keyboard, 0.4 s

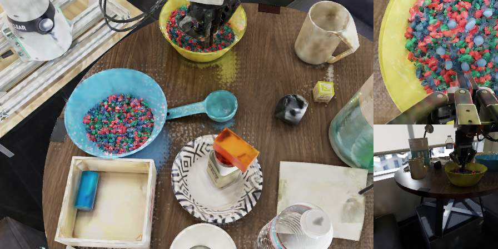R 39 522 452, 0 100 0, 84 0 55, 5. Camera 567, 0 89 45, 100 0 0

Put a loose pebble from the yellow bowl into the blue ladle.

> d1 r21 s1 x5
